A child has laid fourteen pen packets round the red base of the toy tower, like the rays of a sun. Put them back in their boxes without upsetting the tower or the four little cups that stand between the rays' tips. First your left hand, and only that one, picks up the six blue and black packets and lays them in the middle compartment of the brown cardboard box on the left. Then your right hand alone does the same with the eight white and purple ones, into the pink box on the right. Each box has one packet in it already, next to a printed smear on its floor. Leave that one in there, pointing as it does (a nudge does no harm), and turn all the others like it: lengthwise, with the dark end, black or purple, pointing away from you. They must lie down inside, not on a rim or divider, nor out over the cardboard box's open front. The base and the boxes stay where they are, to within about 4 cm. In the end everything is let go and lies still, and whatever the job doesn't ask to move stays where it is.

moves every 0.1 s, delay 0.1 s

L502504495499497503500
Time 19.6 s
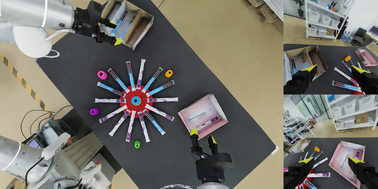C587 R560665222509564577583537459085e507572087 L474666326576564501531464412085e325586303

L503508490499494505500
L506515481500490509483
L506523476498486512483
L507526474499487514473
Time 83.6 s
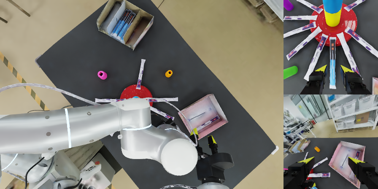C587 R560665222509564577583537459085e507572087 L517705227492599511577499564034e408588225

L493522503
L495516502
L498508503500499501493
L498505503500499501493
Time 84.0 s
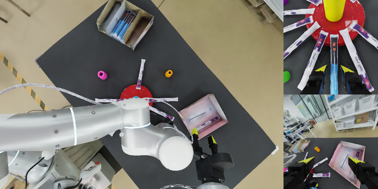C587 R560665222509564577583537459085e507572087 L515711227490599512577500564032e410590226

L499503503500500500468
L499501503500500500472
L498498503500500500485
L498496503500500500485
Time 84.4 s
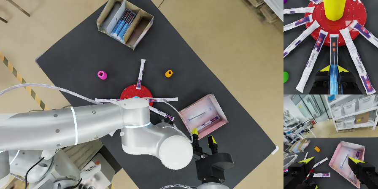C587 R560665222509564577583537459085e507572087 L515712227490599511576500565016e410590226

L499486502500500500485
L500476501
L502460501500502499490
L504449502500504499490
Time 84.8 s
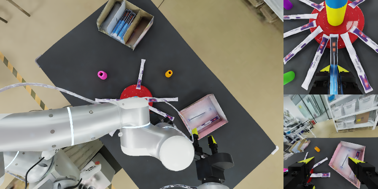C587 R560665222509564577583537459085e507572087 L514705227489599511577502564016e407587226

L505446503500506498490
L505449504500507497490
L502457510499508498490
L501462515499509498490
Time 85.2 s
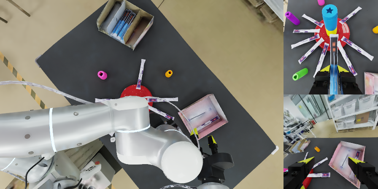C587 R560665222509564577583537459085e507572087 L515687229491599512583501555016e402580227

L500474527499508498490
L499484534499507499490
L497495539499507499490
L496500541499507499490
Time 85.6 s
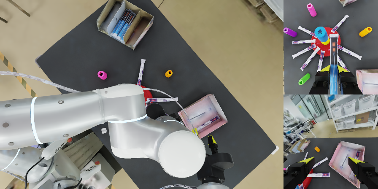C587 R560665222509564577583537459085e507572087 L515679240495599512590500544016e398577232

L495500541499507500490
L495500541499507500490
L497500541499507500490
L496500541498507500490
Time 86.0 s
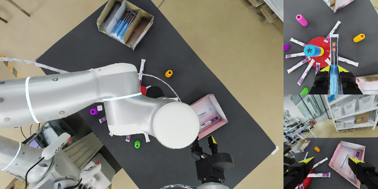C587 R560665222509564577583537459085e507572087 L513679255496599511594500533016e396576241

L495501541498507499490
L495500542499507499490
L491501539499508500490
L490503538499508500490
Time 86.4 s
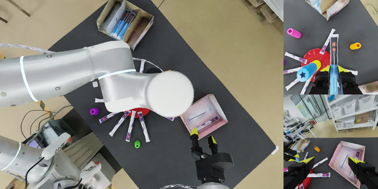C587 R560665222509564577583537459085e507572087 L511680270497599510598501521016e394577249

L488503537498507499490
L486505537498507499490
L484506537498507500490
L484506536499507500490
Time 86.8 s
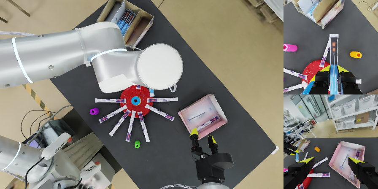C587 R560665222509564577583537459085e507572087 L507681284499600508600500509016e391577257

L485505536499507500490
L484505535498508500490
L485505536498508500490
L484505537499507500490
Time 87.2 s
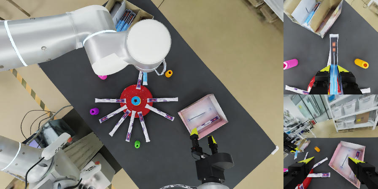C587 R560665222509564577583537459085e507572087 L501683297500600506600500496016e387577265

L485505537499507500490
L485504536498507500490
L486505537498507500490
L486504538499507499490
